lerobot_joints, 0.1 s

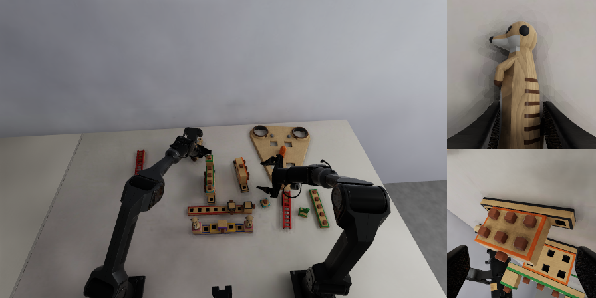R joints -6 107 -50 80 43 24, 383 -186 91, 44 64 -63, -89 24 -38, 91. L joints -22 149 -121 7 37 -15, 575 92 17, 51 -11 -85, -21 -98 0, 35. Camera -96 -35 887, 62 0 -79, -3 -100 -3
{"right_j1.pos": -6.2, "right_j2.pos": 106.9, "right_j3.pos": -50.2, "right_j4.pos": 80.4, "right_j5.pos": 43.0, "right_j6.pos": 23.7, "right_grip.pos": 91, "left_j1.pos": -22.3, "left_j2.pos": 149.4, "left_j3.pos": -120.9, "left_j4.pos": 6.6, "left_j5.pos": 37.4, "left_j6.pos": -14.7, "left_grip.pos": 35}

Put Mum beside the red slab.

{"right_j1.pos": -6.0, "right_j2.pos": 106.8, "right_j3.pos": -50.4, "right_j4.pos": 80.1, "right_j5.pos": 43.3, "right_j6.pos": 24.3, "right_grip.pos": 90, "left_j1.pos": -22.3, "left_j2.pos": 149.0, "left_j3.pos": -120.7, "left_j4.pos": 6.6, "left_j5.pos": 37.4, "left_j6.pos": -14.7, "left_grip.pos": 0}
